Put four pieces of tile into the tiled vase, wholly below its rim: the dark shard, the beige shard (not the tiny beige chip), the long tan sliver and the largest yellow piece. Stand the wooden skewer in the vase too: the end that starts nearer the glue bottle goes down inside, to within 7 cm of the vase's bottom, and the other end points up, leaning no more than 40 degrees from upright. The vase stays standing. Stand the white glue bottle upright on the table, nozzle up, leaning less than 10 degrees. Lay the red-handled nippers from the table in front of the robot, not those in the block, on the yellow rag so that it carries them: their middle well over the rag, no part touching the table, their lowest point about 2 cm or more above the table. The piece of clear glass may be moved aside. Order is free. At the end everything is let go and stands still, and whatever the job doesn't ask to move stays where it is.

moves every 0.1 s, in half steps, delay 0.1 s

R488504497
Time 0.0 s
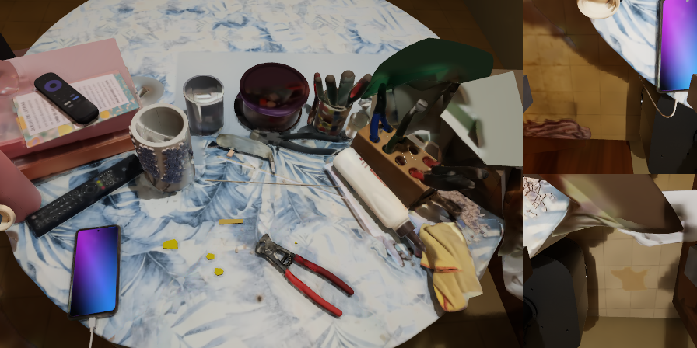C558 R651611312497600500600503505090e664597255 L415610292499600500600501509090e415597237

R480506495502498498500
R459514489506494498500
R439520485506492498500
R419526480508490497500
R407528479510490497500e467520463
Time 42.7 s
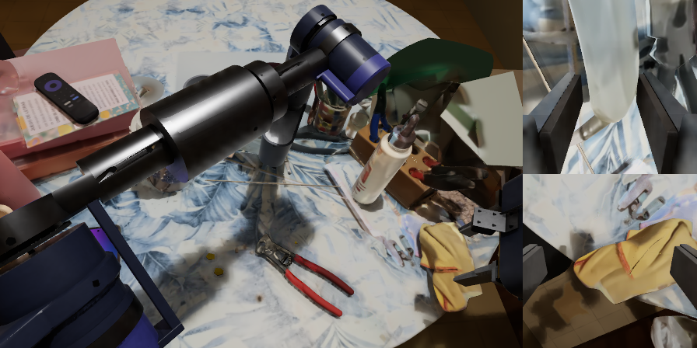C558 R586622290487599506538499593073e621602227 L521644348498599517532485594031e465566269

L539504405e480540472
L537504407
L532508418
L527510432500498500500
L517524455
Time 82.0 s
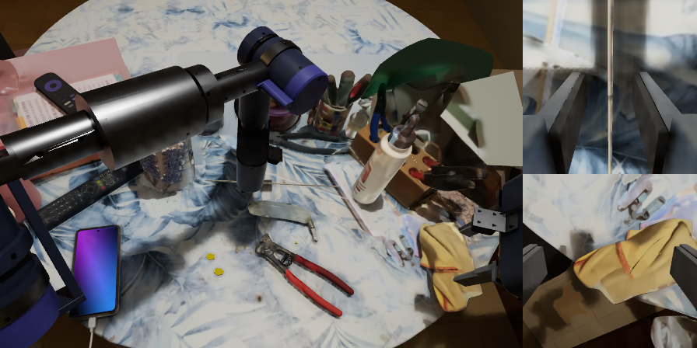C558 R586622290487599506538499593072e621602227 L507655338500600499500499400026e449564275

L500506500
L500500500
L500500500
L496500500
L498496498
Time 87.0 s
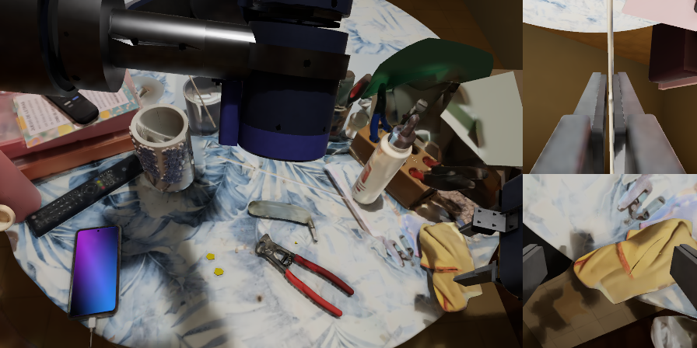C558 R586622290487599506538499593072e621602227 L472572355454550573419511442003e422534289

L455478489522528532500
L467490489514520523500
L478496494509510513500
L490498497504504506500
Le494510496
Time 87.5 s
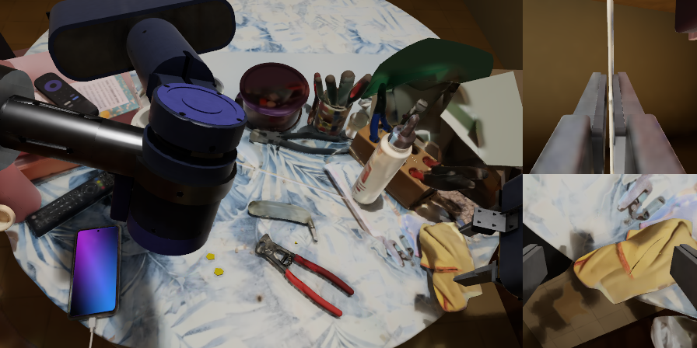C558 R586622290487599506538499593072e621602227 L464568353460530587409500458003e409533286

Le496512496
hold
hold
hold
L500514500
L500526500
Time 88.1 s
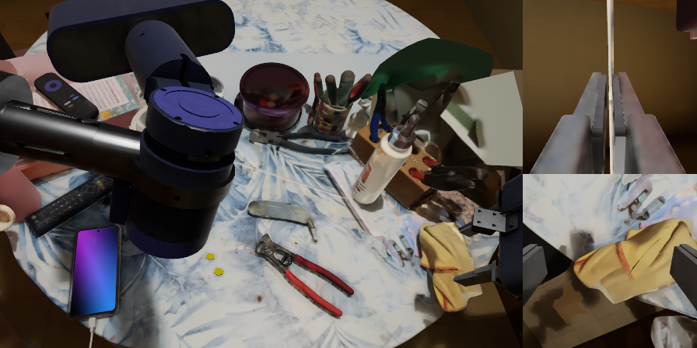C558 R586622290487599506538499593072e621602227 L464568353460530587409499459003e409535286

L502550496
L502570496
L503580492e503556482
L505580486e506560478
L507580484
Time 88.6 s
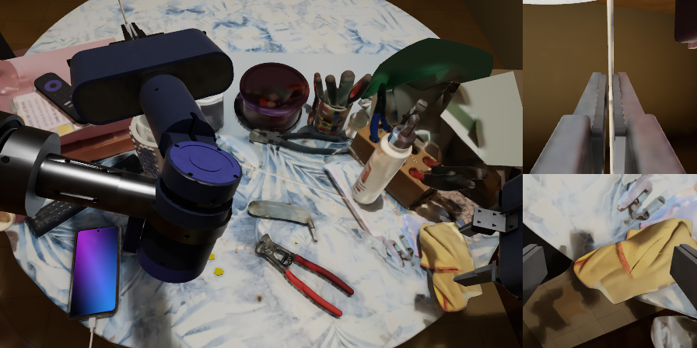C558 R586622290487599506538499593072e621602227 L464583352460530587409499458003e410544283

L507578486
L505574488
L503568490
L502548494
L502530496
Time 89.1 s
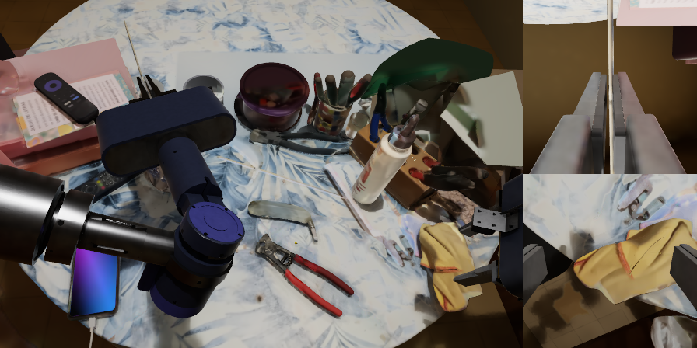C558 R586622290487599506538499593072e621602227 L465603349460530586409499458003e413554279

L500514498
hold
hold
hold
L500502500500500500532
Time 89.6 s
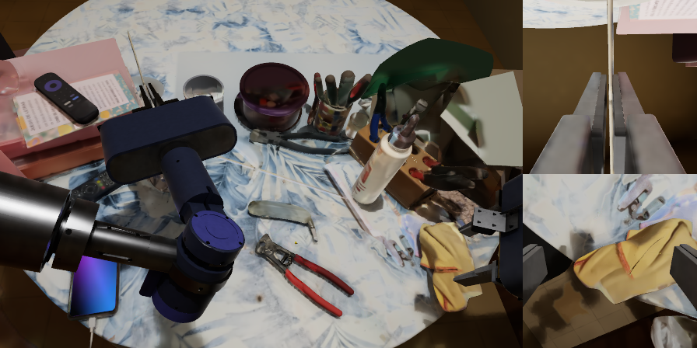C558 R586622290487599506538499593072e621602227 L465605349460530586409499458003e414555279

L500500500500500500532
L500500500500500500515
hold
hold
hold
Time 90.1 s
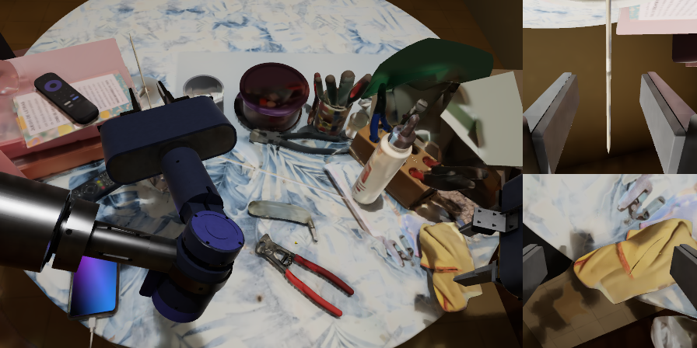C558 R586622290487599506538499593072e621602227 L465605349460530586409499458035e414556279

L505496490
L509494483
L517488465
L522484449
L512484445
L502486448
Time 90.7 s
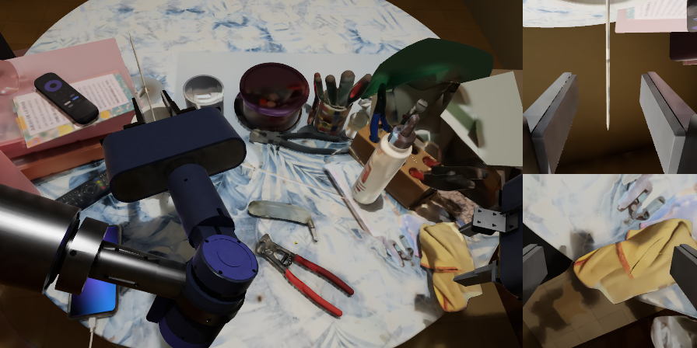C558 R586622290487599506538499593072e621602227 L468603340460530587409499458035e416557278

L476492452
L453496456e450518476
L443496462e438518471
L439500463
L454500474
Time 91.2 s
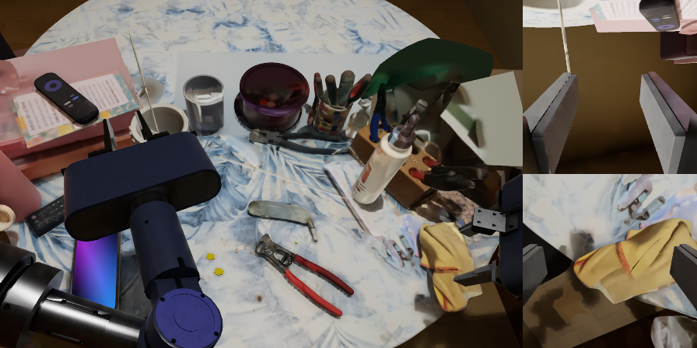C558 R586622290487599506538499593072e621602227 L460600328460530587409499459035e408561274

L471500484
L486500493
Le493510489
Le495510492
hold
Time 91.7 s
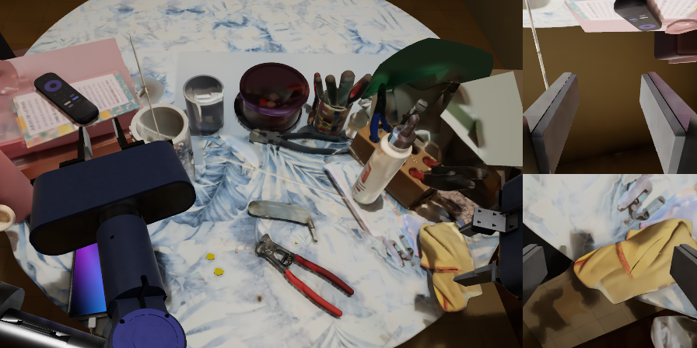C558 R586622290487599506538499593072e621602227 L454600325460530587409499459035e402562271

hold
hold
R488506501500502502500
R476510502
R450522504500506502500
R425532506500508502500e492498501
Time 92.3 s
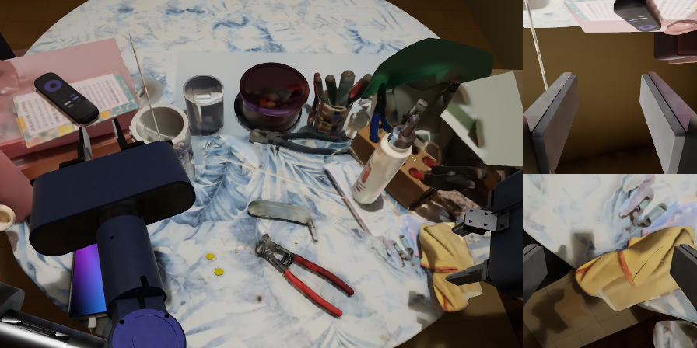C558 R582623291486599506539500592072e620602227 L454600325460530587409499459035e402562271

R407538507502508502500e493498508
R401542511504508502500
R397542508502510504500
R397544508502510504500e475490512
R397542508502508502500e484490527
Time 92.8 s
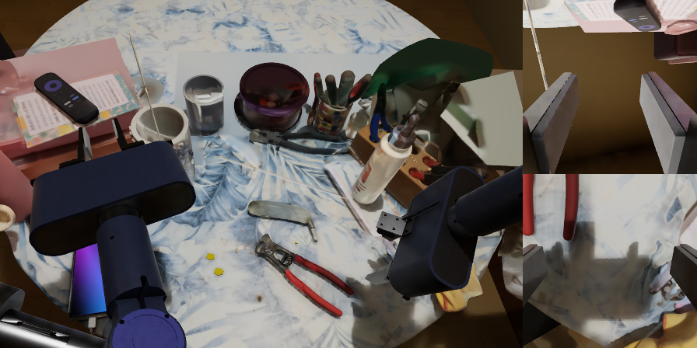C558 R556635293484598509548500587072e613600225 L454600325460530587409499459035e402562271

R399542510502508502500
R409538511502510504500
R415534506502508502500e480484531
R442522504e499492542
R465512505502500500500
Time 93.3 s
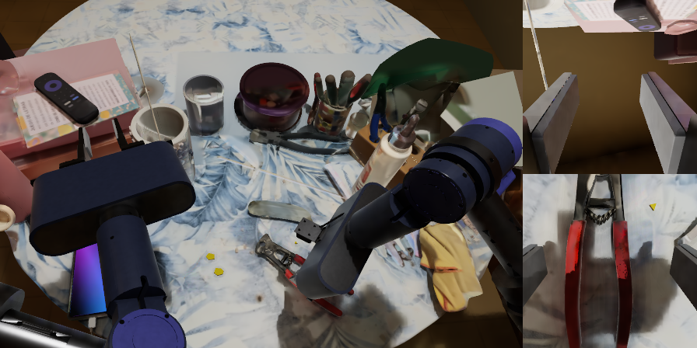C558 R531645294483598511555500583072e607596230 L454600325460530587409499459035e402562271

R484506505
R496500500e503500508
hold
hold
hold
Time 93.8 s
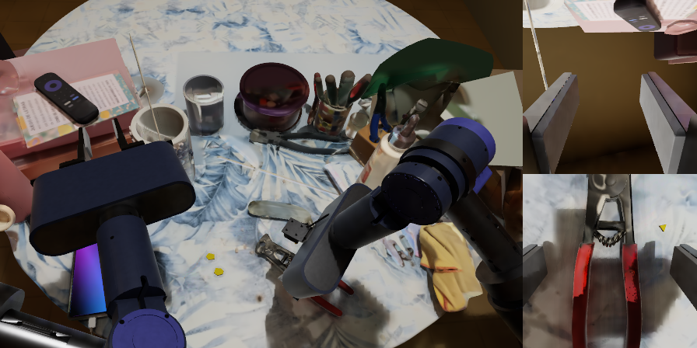C558 R528646295483598512556500583072e607596234 L454600325460530587409499459035e402562271

hold
R500512500500500500494
R500524500500500500494
R500530498e523508516
R502530498e528508522
R504516502
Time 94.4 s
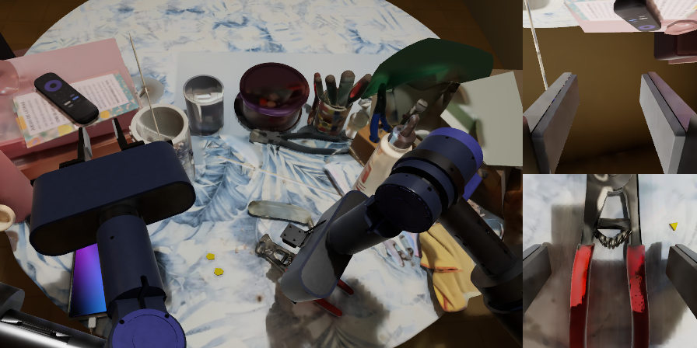C558 R528651295483598512556500583067e609597235 L454600325460530587409499459035e402562271

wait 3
R500502500
hold
R500502500
R500506500e516502521
R500506500e520502528
R502504504
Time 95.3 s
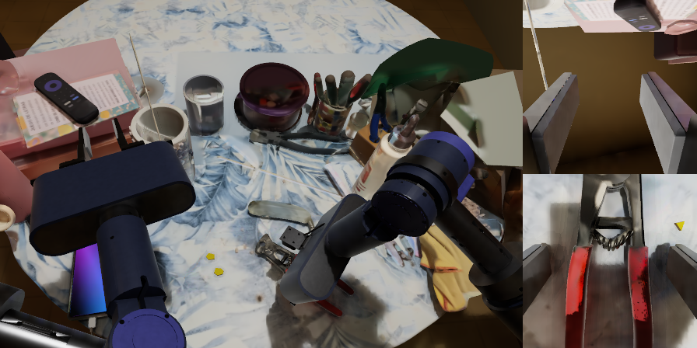C558 R528653295483598512556500583067e612597238 L454600325460530587409499459035e402562271

R500504502
R500506500
R500506500e513500515
R500506500e515500519
R502504502
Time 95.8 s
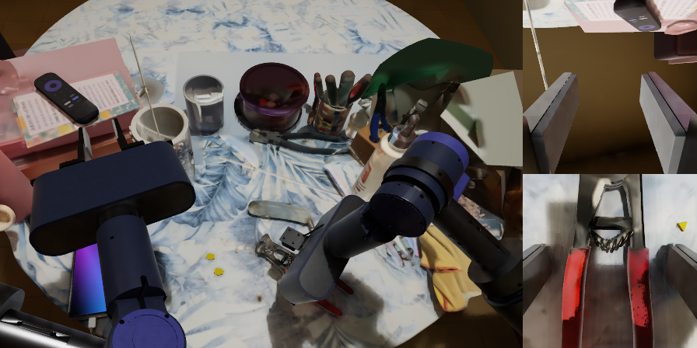C558 R529654295483598512556500583067e614597241 L454600325460530587409499459035e402562271

R500504500
R500506500
R500506500
R500504500e513500517
R500504500e515498519
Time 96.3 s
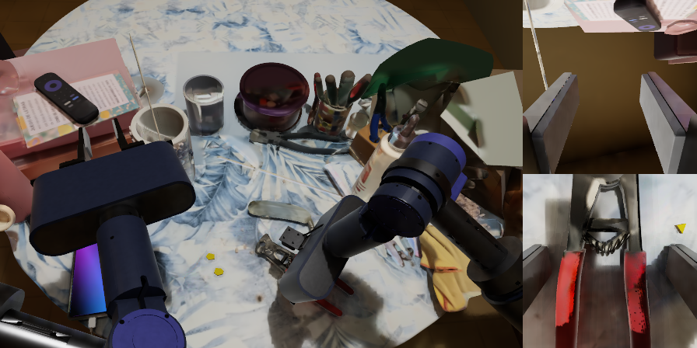C558 R528655295483598512556499583067e615597242 L454600325460530587409499459035e402562271

R500500500
R500500500
hold
hold
R500500500500500500495
R500498500500500502495
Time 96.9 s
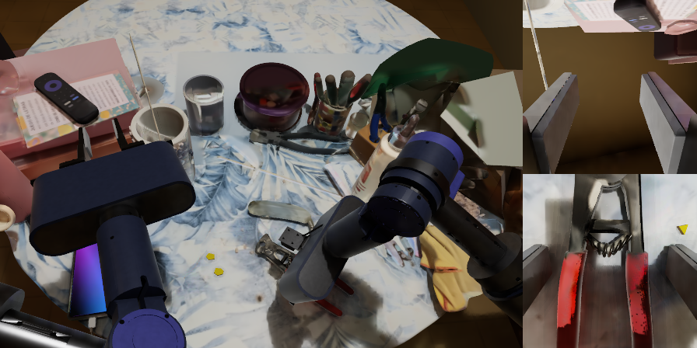C558 R528655295483598512556500583066e616597245 L454600325460530587409499459035e402562271

R500498500500500502488
R500500500500500500488
R500500500500500500488
R500498500500500500488
R500498500500500500488
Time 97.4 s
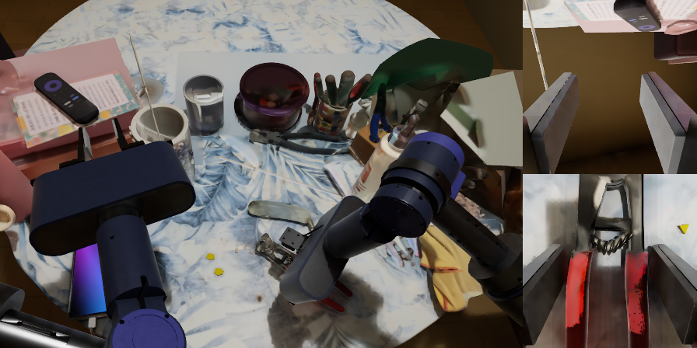C558 R528655295482598512556500583047e617597244 L454600325460530587409499459035e402562271

R500500500500500500488
R500500500500500500494
R500500500500500500494
R500500500500500500494
R500500500500500500504
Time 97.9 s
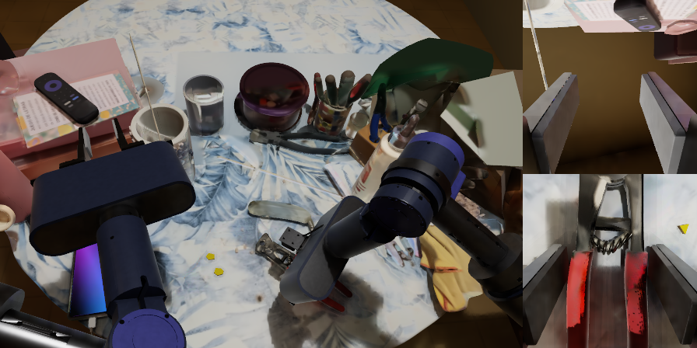C558 R528655295482598512556500583046e617597245 L454600325460530587409499459035e402562271

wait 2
R500488500
R500474500
R514462499500506500500
R526454500500510500500
R554460498498516500500e536510507
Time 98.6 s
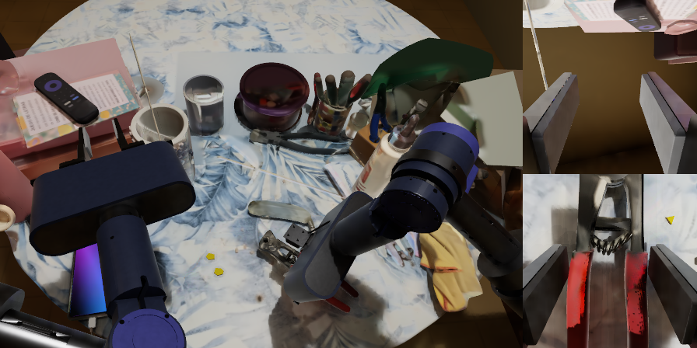C558 R530649295483598512558500582046e618598245 L454600325460530587409499459035e402562271

R579466496498524500500e552518498
R596470497500526498500
R604470498500528500500
R608474502500528500500
R610474504500526498500
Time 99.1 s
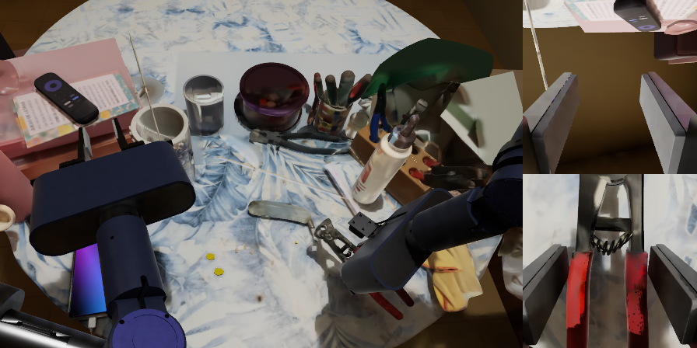C558 R553639294486598515575501566046e631602243 L454600325460530587409499459035e402562271

R608478506498524498500
R608480508498524500500
R606480510500522500500
R604482510500520500500
R582494508500516500500
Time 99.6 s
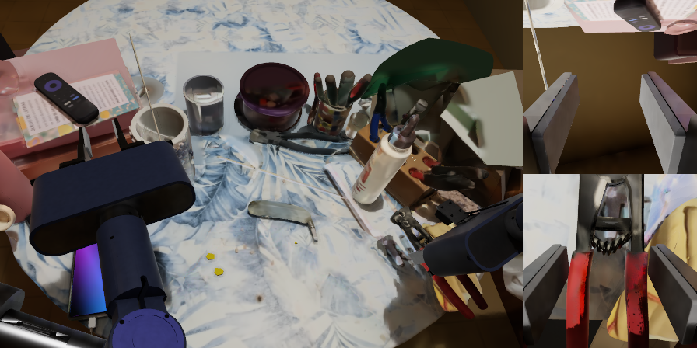C558 R582633296490598517588500548046e646605239 L454600325460530587409499459035e402562271

R562504507500512498500
R538526503500506498500
R522546502
R510542499
R502532500
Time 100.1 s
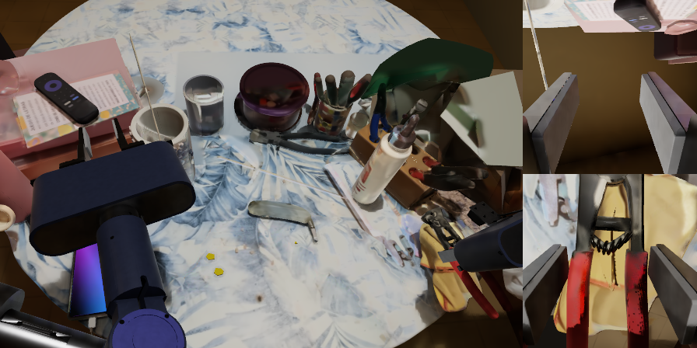C558 R595639298492598517592500540046e655606234 L454600325460530587409499459035e402562271

R500516500
hold
hold
hold
R504512498500496500500
R506522496500492500500
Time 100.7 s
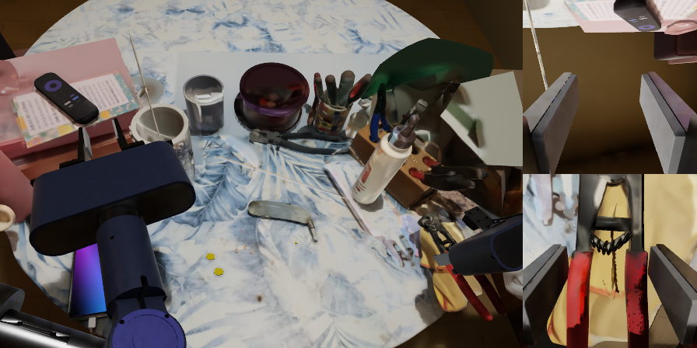C558 R595642298492598518591500541046e657606232 L454600325460530587409499459035e402562271

R504522496
R502520498
R500512500
hold
hold
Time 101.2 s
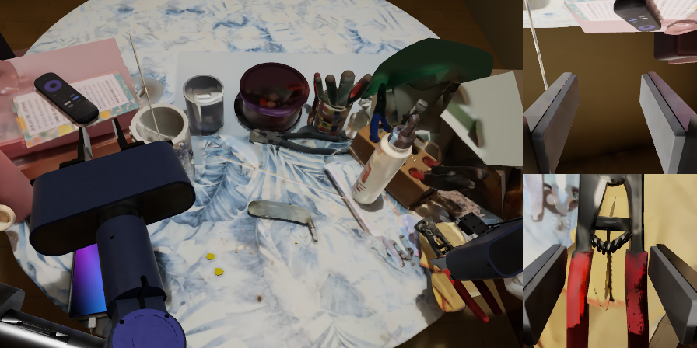C558 R595646298491598518590500543046e659607230 L454600325460530587409499459035e402562271

hold
R500500498500498500527
R500500498500498500527
R500500500500500500511
hold
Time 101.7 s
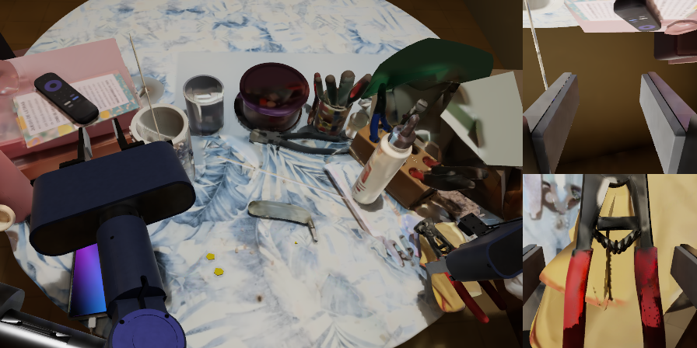C558 R595646297491598517590500544073e660607230 L454600325460530587409499459035e402562271

hold
hold
R502490498
R502480496
R502458494
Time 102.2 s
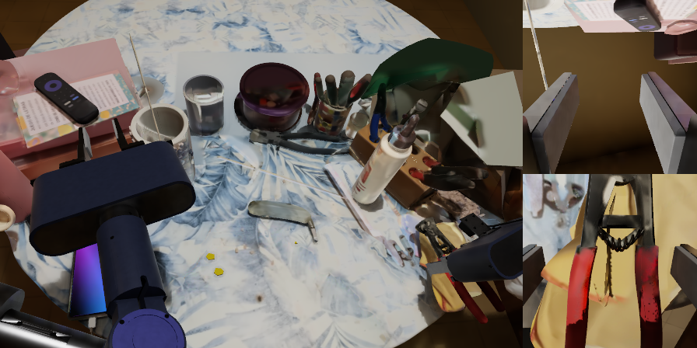C558 R595645297492598517590500544073e659606231 L454600325460530587409499459035e402562271

R501438492
R492422497
R484412501
R482418503502500502500
R484428505
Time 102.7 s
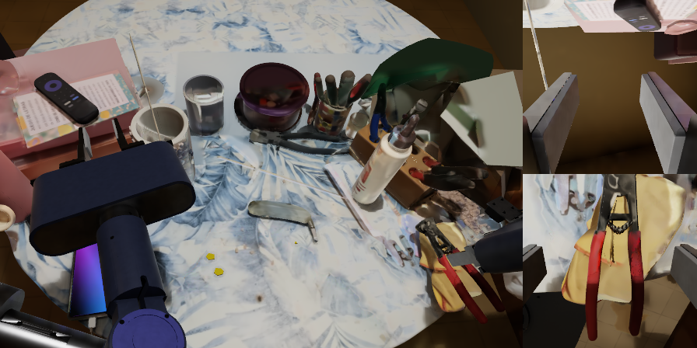C558 R595627296492598517589499545073e653605239 L454600325460530587409499459035e402562271

R488452503
R492470501
R496486500
R498496502
hold
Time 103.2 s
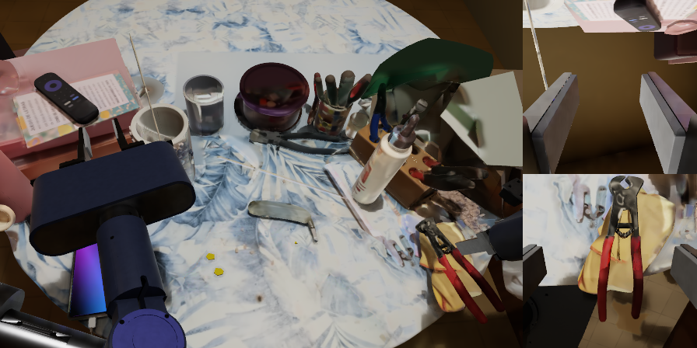C558 R592617296491598518589500545073e647602246 L454600325460530587409499459035e402562271

hold
hold
hold
hold
hold
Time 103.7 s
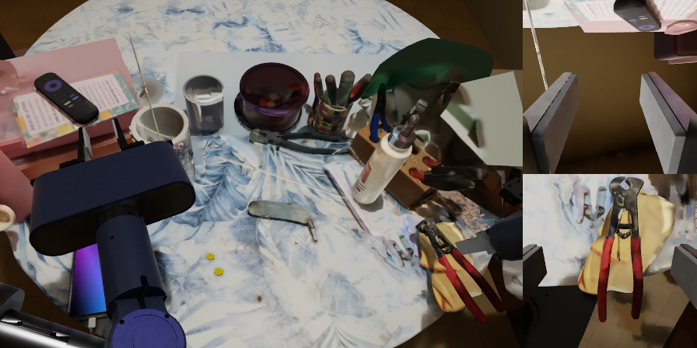C558 R592617296491598518589500545073e647602246 L454600325460530587409499459035e402562271

hold
hold
hold
hold
hold
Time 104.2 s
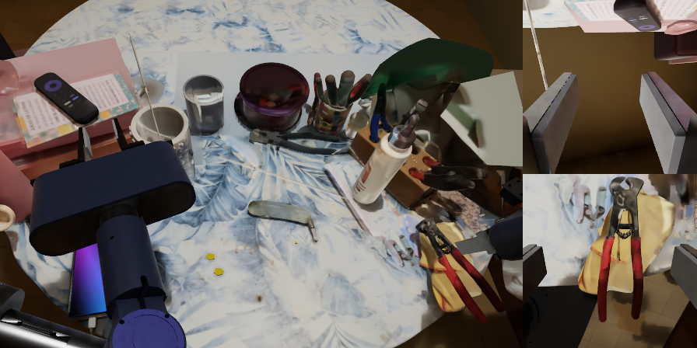C558 R592617296491598518589500545073e647602246 L454600325460530587409499459035e402562271

hold
hold
hold
hold
hold
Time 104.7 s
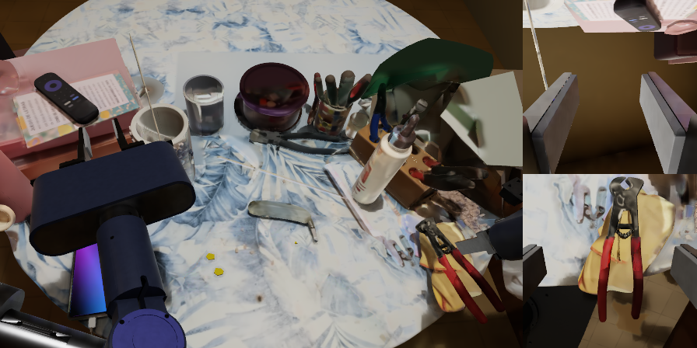C558 R592617296491598518589500545073e647602246 L454600325460530587409499459035e402562271

done
